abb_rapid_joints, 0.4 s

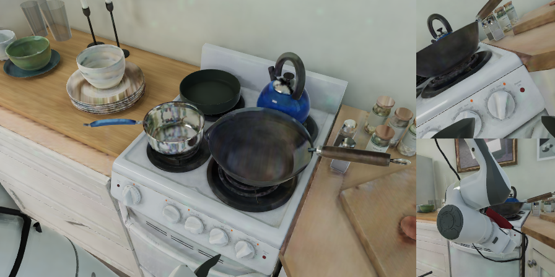R joints -7 6 -38 -155 126 123 -87, 435 -248 131, 92 2 -38, -17 -88 -44, 79. Camera 164 -352 861, 60 35 -72, 50 -87 -1
MoveAbsJ [-6.7,5.8,-38.0,-155.1,125.7,122.9,-87.2], vmax, fine, tool0;
g_MoveTo 79.2;

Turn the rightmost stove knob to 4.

Stop;
